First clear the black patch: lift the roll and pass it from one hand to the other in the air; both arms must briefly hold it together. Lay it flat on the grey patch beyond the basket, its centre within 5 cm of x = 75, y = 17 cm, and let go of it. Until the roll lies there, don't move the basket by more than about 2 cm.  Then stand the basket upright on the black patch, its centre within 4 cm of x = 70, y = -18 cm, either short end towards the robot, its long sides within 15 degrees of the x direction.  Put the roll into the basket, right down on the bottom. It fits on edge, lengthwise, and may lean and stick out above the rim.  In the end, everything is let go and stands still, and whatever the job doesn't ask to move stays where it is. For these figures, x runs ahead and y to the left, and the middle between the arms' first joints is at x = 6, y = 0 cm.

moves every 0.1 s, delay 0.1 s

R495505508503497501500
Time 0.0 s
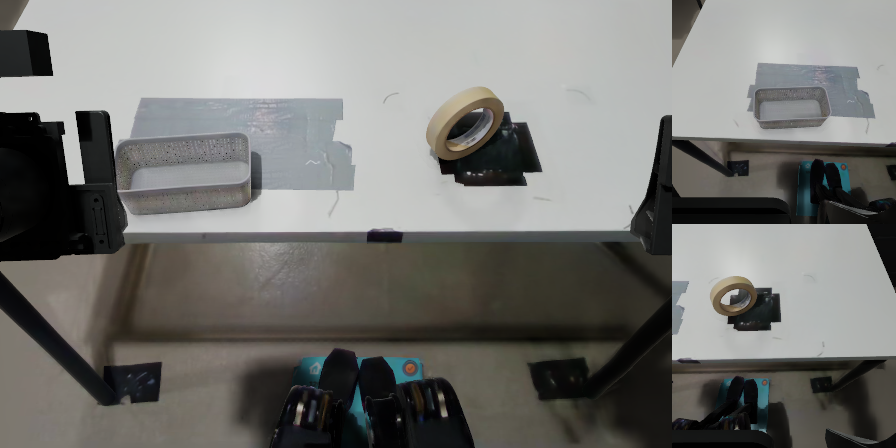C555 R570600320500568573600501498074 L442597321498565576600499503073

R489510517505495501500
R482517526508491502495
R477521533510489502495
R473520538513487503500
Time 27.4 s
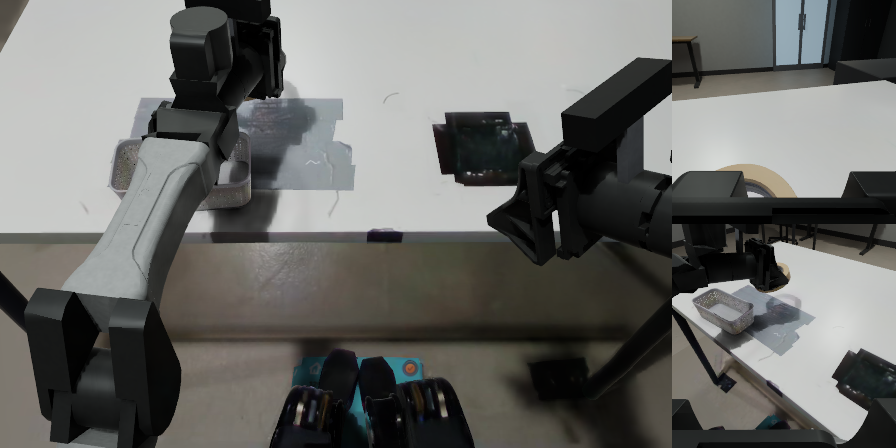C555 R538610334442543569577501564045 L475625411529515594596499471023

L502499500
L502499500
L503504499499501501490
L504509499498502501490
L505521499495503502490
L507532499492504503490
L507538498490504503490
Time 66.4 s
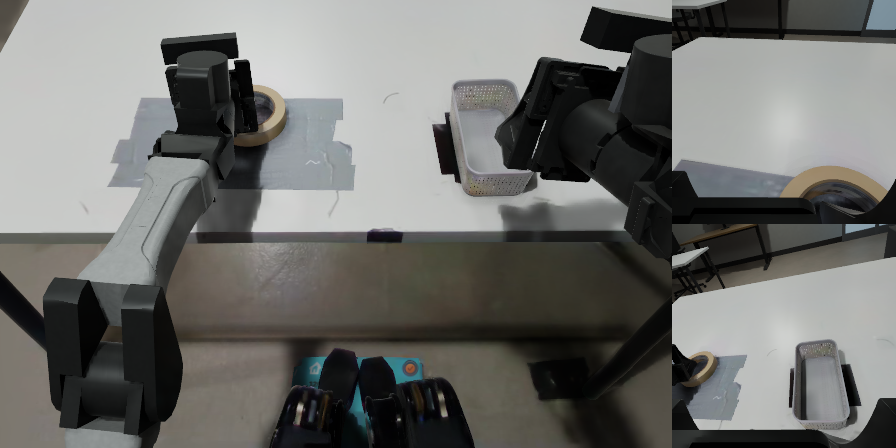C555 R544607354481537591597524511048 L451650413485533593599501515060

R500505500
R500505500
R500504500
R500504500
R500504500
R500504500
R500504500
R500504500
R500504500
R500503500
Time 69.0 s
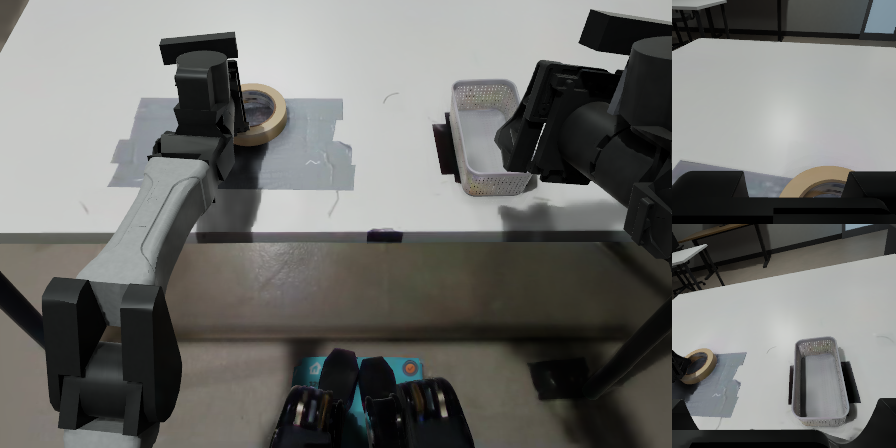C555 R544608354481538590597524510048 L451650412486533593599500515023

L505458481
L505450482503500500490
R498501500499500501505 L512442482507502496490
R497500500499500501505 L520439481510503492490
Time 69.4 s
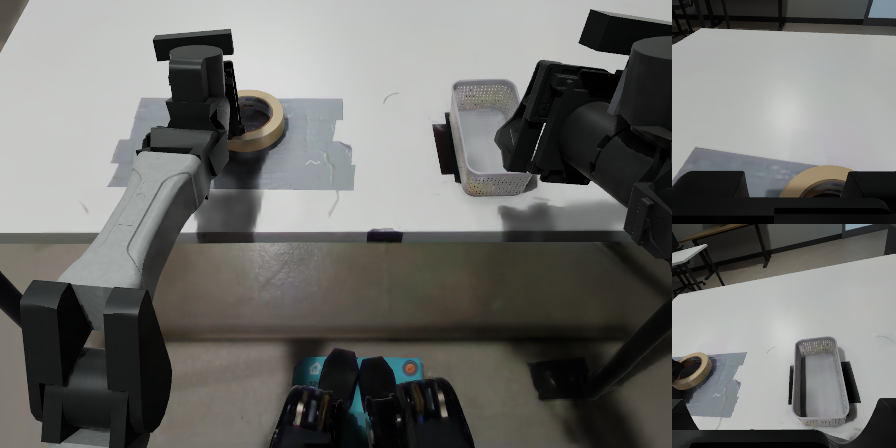C555 R544608354481538590597524510049 L451644405486538591599501515022

R496500500499500502500 L525443480510504490490
R491498498499500504500 L534448482512506485490
R488495497499500506500 L541453483514508482490
R487494497499500506500 L538460487514508482490
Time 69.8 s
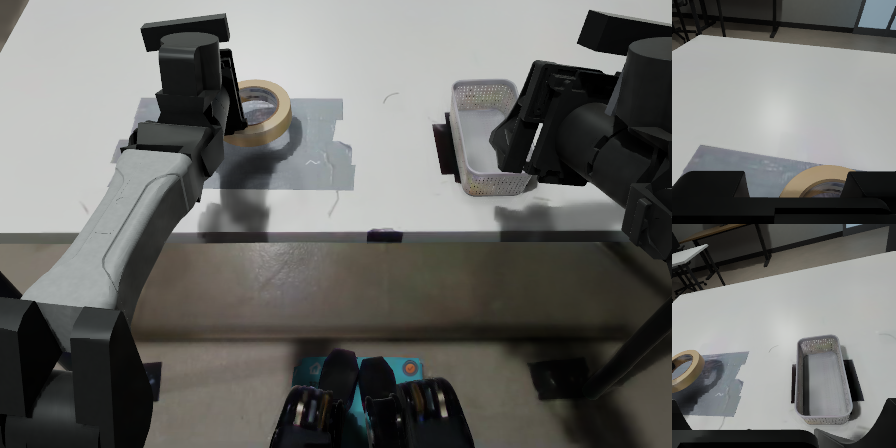C555 R542608353480538590596526510053 L458635396492537593599491512022

R485492496499500508505 L541460489515509480490
R482488495499500510505 L543457490517509478490
R484487496499500510500 L537457492516508480490
R482484495500500511500 L540452491518508479490
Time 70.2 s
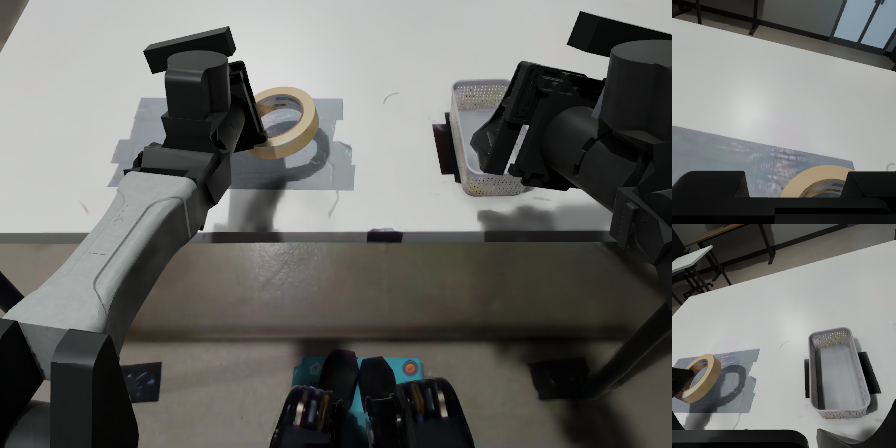C555 R537608352476540589594534510058 L468635390504535594597475505022

R481481495500500511500 L543448490519509478490
R484481496501500510500 L538450491518508480490
R482478496501500511506 L540449489518508479490
R481478496501500512506 L542449488519509477490
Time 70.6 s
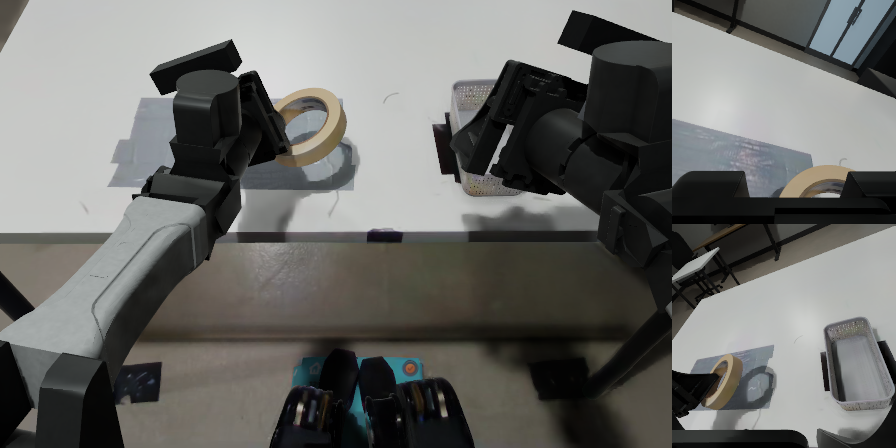C555 R532607350472539588590542510060 L477631385515526595592460496022

R484478496502500511500 L536453488517508479490
R482478496502500511500 L538451488517508479490
R483477496502500511500 L536450488517508479490
R484476496502500510500 L535451487517508479490
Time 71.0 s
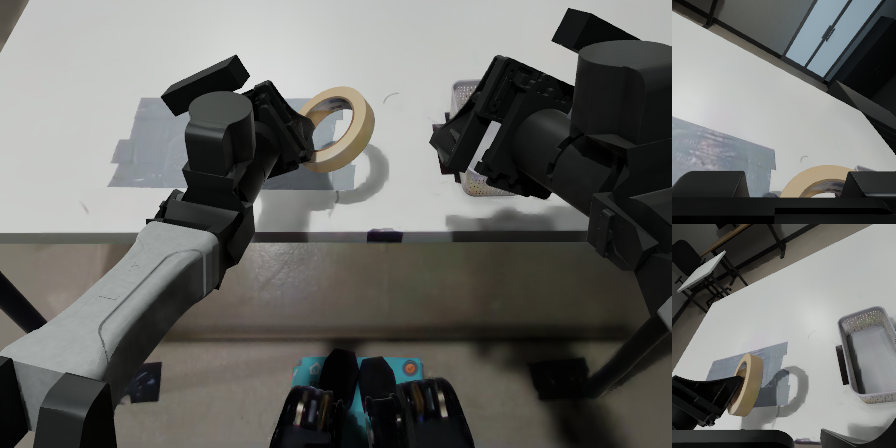C555 R527606349469539587586551509064 L487628380525517595583446488022

R489477498503500508500 L527453491515506483490
R491477499504501507506 L523454493515505485490
R492479499504501507506 L519456494514504486490
R491479499504500507500 L518458493513504487490
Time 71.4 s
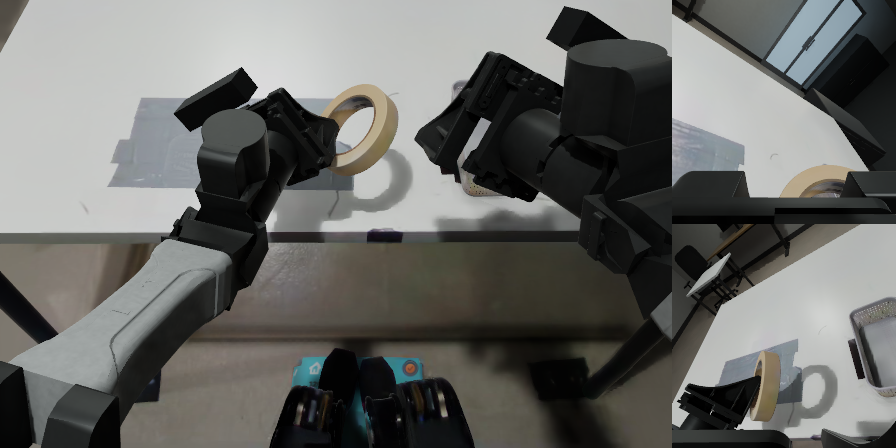C555 R523604348466538586583556508071 L494625377530509595576437482022

R493479499504501506500 L517460493512504488490
R494478500505501505500 L516461493512504489490
R495478500505501505500 L515462493512504490490
R495478500505501505500 L514463494511504490490
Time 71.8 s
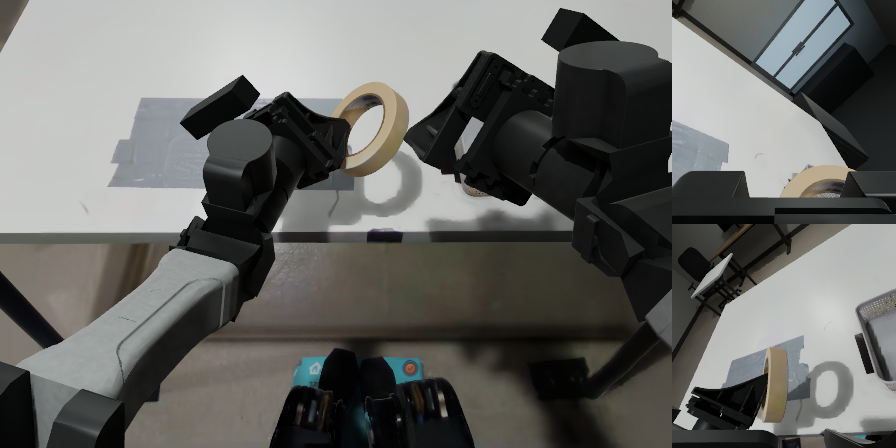C555 R521604347464538585581559507071 L497623375533505594571433479022

R496478501505501505500 L514463494511504491490
R496477501506501505500 L513464494511503491490
R497478501506501504500 L510465495511503492490
R499478501506501503500 L508466496510502493490
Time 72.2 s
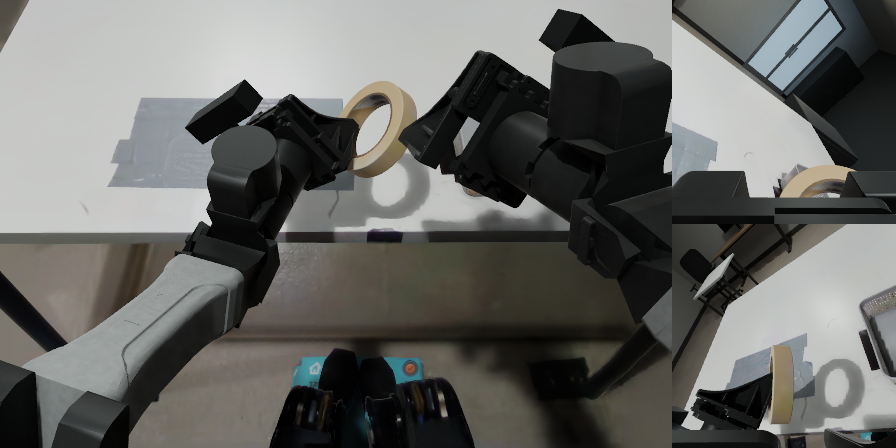C555 R520604347464537585579561507071 L500622374535502594568431476022

R500479501506501502500 L506467498509502494490
R500479501506501502500 L505467498509501495490
R501480502506501502500 L505468498509501495490
R501479502506501502500 L505468498509501495490
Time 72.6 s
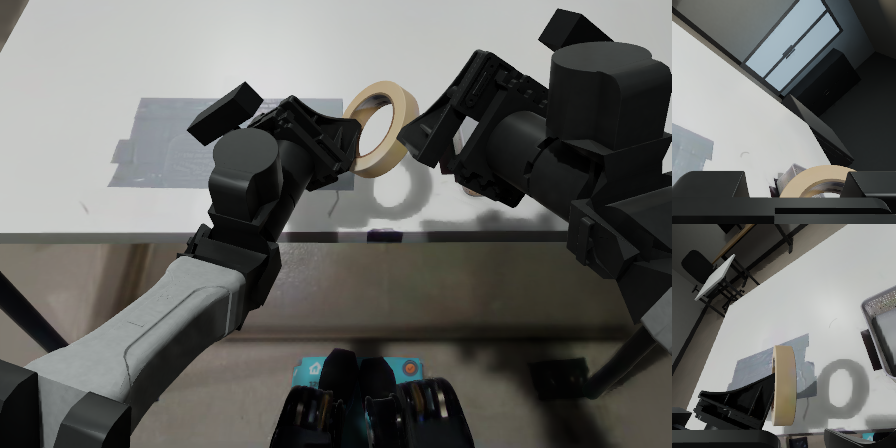C555 R519604347464537585579561507071 L500622373535501594567430476022

R501479501506501502500 L505468498509501495490
R501480502506501502500 L504468498509501495490
R501480502506501502500 L504469498509501495490
R501479502506501502500 L504470499508501496490
R501479501506501502500 L503475499507501496490
R501479502506501502500 L503478500506501497490
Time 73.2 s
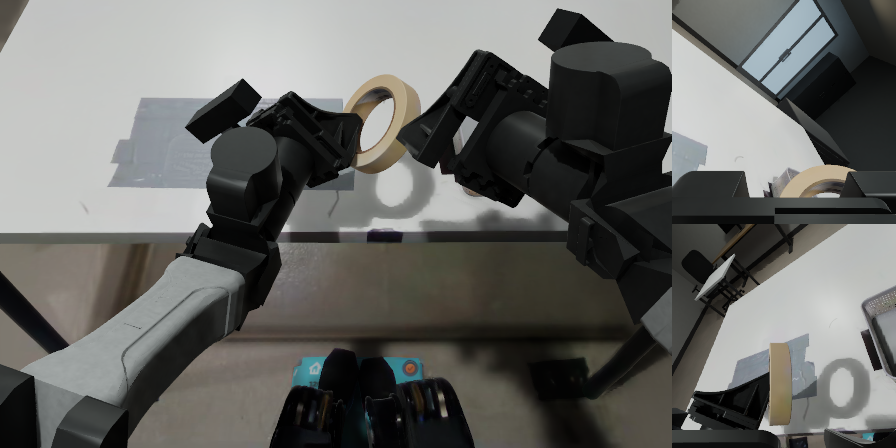C555 R519604347464537585579561507071 L500619373535498594566430474022

R501480502506501502500 L504479500506501497490
R501479502506501502500 L504479500506501497490
R501480501506501502500 L503479500506501497490
R501480502506501502500 L503479500506501497490
R501480502506501502500 L503479500506501497490
R501480502506501502500 L504479500506501497490
R501480502506501502500 L503479500506501497490
R501480501506501502500 L503480500506501497490
R501481501505501502500 L503481499505501498490
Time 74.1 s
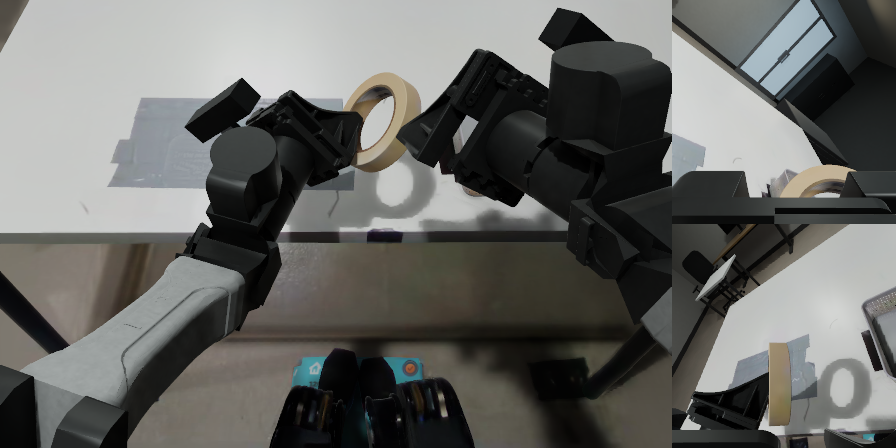C555 R519603347464536586579561508071 L500618373535497594566430473022

R501483500504501502500 L503482500505501498490
R501484500504500502500 L503483500505501498490
R501485500504500501500 L503483500505501498490
R501486500503501501500 L503483500505501498490
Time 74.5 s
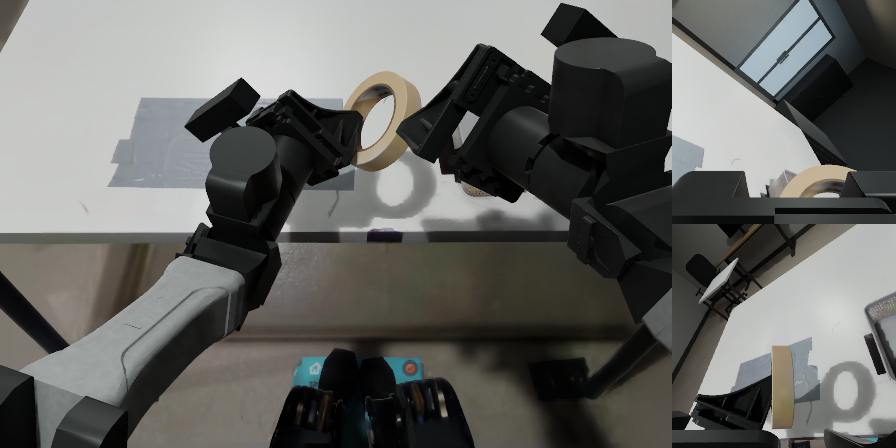C555 R519602347463535586578562508071 L500618373535497593566430473022

R501487499503501501500 L503483500505501498490
R501487499503500501500 L503483500504501498490
R501490499 L503485500504501498490
R501490499 L502486500504500498490
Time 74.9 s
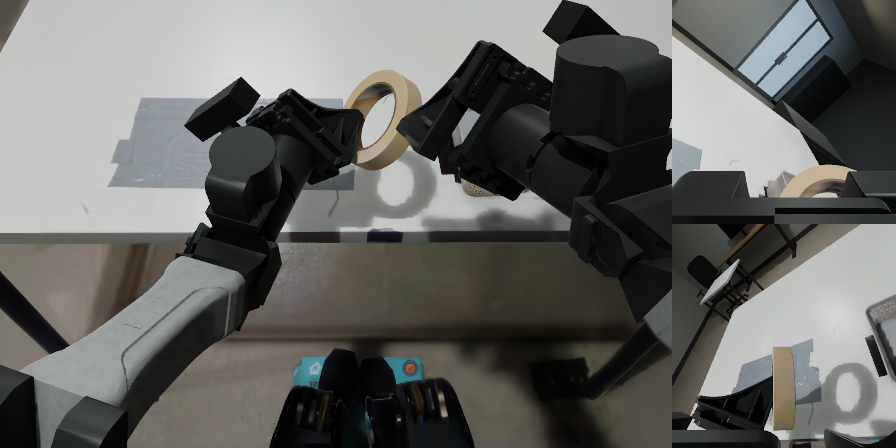C555 R519601347463535586578562509071 L500617373536496593565430472022

R501490499 L502486500504500498490
R502490499 L502486500503500498490
R502490499 L501487500503500499490
R502490499 L501488500503500499490
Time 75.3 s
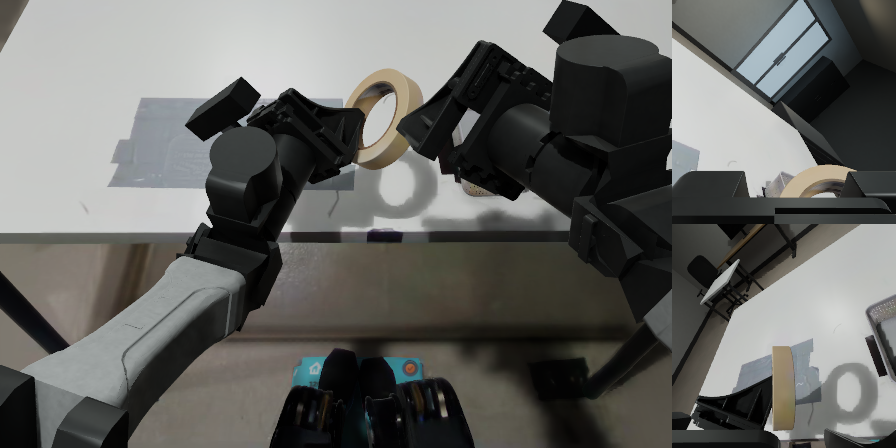C555 R519601347463535586578562509071 L501617373536495593565430471022

R501490499 L501488500503500499490
R498494504503500502500 L501488500503500499490
R495498510503499503500 L501488500503500499490
R492504516504498504500 L501488500503500499490
R490510520502498503500 L501488500
R489518522500498503500 L500489501
